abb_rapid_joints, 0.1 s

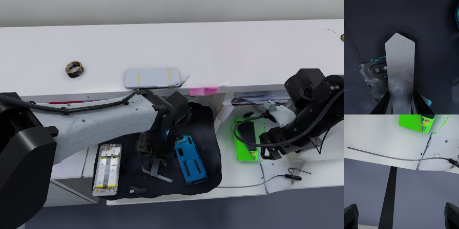R joints -1 84 58 -65 0 -13, 237 -315 102, -1 0 -100, 21 -98 0, 82. L joints -46 125 90 -57 1 -33, 274 16 17, -3 0 -100, -23 -97 1, 20. Camera 55 -1 570, 56 -6 -83, -6 -100 3
T_ROB_R: MoveAbsJ [-0.9,84.3,58.4,-65.0,0.1,-12.8], vmax, fine, tool0;
T_ROB_R: g_MoveTo 81.8;
T_ROB_L: MoveAbsJ [-46.4,125.1,90.4,-56.6,1.2,-33.2], vmax, fine, tool0;
T_ROB_L: g_MoveTo 19.8;

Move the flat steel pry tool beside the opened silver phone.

T_ROB_R: g_MoveTo 81.1;
T_ROB_L: MoveAbsJ [-46.3,120.3,89.9,-56.6,1.4,-33.0], vmax, fine, tool0;
T_ROB_L: g_MoveTo 17.4;
